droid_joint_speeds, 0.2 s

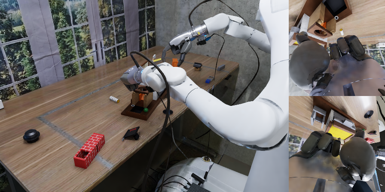R joints -61 -42 -18 -145 -42 -24 48, 425 -45 180, -1 32 -95, -100 1 1, 66, tips -78 -122 231, -77 -202 231, -38 -144 129, -10 -143 128, 2 -156 117. L joints 76 43 5 -128 32 13 -18, 471 144 119, 12 -48 -87, 98 21 2, 83, tips -78 116 223, -78 216 223, -30 148 125, -9 148 127, 6 160 114. Camera -58 863 550, 51 -71 -48, -81 -58 0

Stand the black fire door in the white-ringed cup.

[-0.23, -0.06, 0.18, -0.16, -0.10, -0.18, 0.03, 0.23, -0.003, 0.006, -0.001, -0.004, -0.008, -0.001, 0.000, 0.000, 0.000, 0.000, 0.000, 0.000, 0.000, 0.000, 0.000, 0.05, 0.14, -0.15, 0.01, -0.07, -0.23, -0.02, 0.09, 0.000, 0.000, 0.000, 0.000, 0.000, 0.000, 0.000, 0.000, 0.000, 0.000, 0.000, 0.000, 0.000, 0.000, 0.000]
